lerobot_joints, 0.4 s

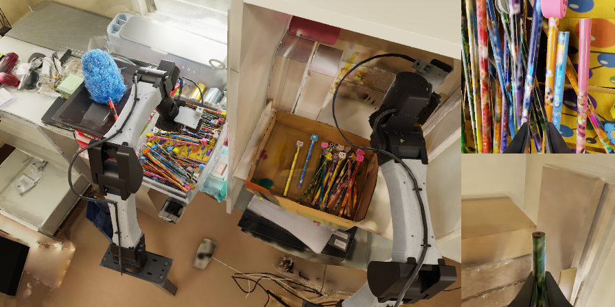R joints 14 102 114 -20 48 0, 501 -317 461, 82 -56 -9, -55 -83 10, 6. L joints 2 113 113 -82 10 93, 404 300 176, 14 -16 -98, -99 1 -14, 13. Camera -97 -2 962, 50 13 -86, 28 -96 2
{"right_j1.pos": 13.7, "right_j2.pos": 101.6, "right_j3.pos": 114.4, "right_j4.pos": -20.0, "right_j5.pos": 47.8, "right_j6.pos": -0.5, "right_grip.pos": 6, "left_j1.pos": 2.5, "left_j2.pos": 113.3, "left_j3.pos": 112.8, "left_j4.pos": -81.7, "left_j5.pos": 9.8, "left_j6.pos": 93.1, "left_grip.pos": 13}

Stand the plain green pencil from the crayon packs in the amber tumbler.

{"right_j1.pos": 13.1, "right_j2.pos": 103.2, "right_j3.pos": 107.9, "right_j4.pos": -19.6, "right_j5.pos": 49.1, "right_j6.pos": 3.0, "right_grip.pos": 0, "left_j1.pos": 3.0, "left_j2.pos": 113.5, "left_j3.pos": 113.6, "left_j4.pos": -86.1, "left_j5.pos": 10.0, "left_j6.pos": 93.2, "left_grip.pos": 13}
